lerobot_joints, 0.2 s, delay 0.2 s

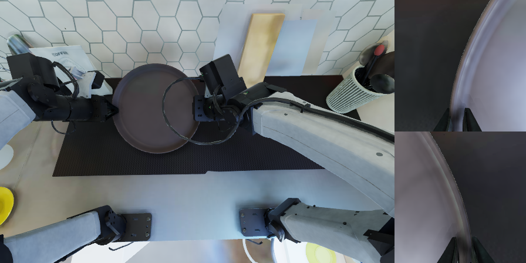R joints 31 87 56 -24 -4 28, 322 -21 106, 45 36 -82, 16 -93 -32, 12. L joints 17 83 56 -41 28 18, 326 247 110, 45 -34 -82, -18 -94 29, 12. Camera 54 1 549, 40 -2 -92, -3 -100 1
{"right_j1.pos": 31.2, "right_j2.pos": 86.6, "right_j3.pos": 55.9, "right_j4.pos": -24.5, "right_j5.pos": -4.4, "right_j6.pos": 27.8, "right_grip.pos": 12, "left_j1.pos": 17.2, "left_j2.pos": 83.0, "left_j3.pos": 55.7, "left_j4.pos": -40.6, "left_j5.pos": 27.6, "left_j6.pos": 17.7, "left_grip.pos": 12}

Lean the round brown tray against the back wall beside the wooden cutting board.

{"right_j1.pos": 24.0, "right_j2.pos": 83.1, "right_j3.pos": 52.9, "right_j4.pos": -8.8, "right_j5.pos": -2.9, "right_j6.pos": 16.0, "right_grip.pos": 0, "left_j1.pos": 9.6, "left_j2.pos": 78.5, "left_j3.pos": 50.8, "left_j4.pos": -16.6, "left_j5.pos": 26.8, "left_j6.pos": 6.7, "left_grip.pos": 0}
